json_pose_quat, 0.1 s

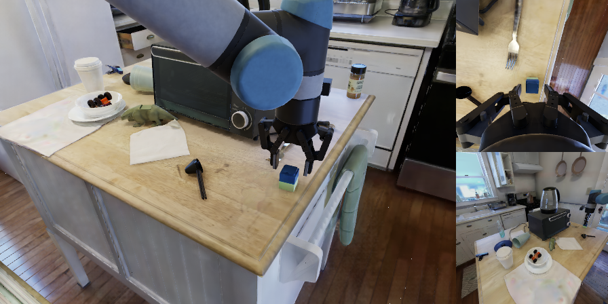R 488 -395 56, 0 1 -100, 12 -99 -1, 53. Camera 10 -547 411, 71 44 -55, 51 -86 -4
{"arm": {"position": [0.488, -0.395, 0.056], "rotation": [0.003, -0.998, -0.061, -0.001], "gripper": 0.053}}

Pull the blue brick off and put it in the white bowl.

{"arm": {"position": [0.487, -0.394, 0.051], "rotation": [0.004, -0.998, -0.060, -0.001]}}
